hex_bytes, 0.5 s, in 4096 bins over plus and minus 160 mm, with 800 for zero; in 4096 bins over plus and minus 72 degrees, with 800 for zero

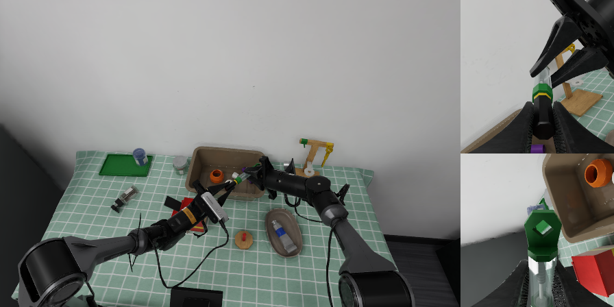R 68 622 449, -73 42 54, 28 90 -33, 19. L 2 624 399, 74 0 67, 63 31 -71, 14. Camera 872, 1 76 65, 100 -1 0

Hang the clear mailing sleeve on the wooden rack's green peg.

8288047F780180D801FFF7F480480D8057FF7FAB2E
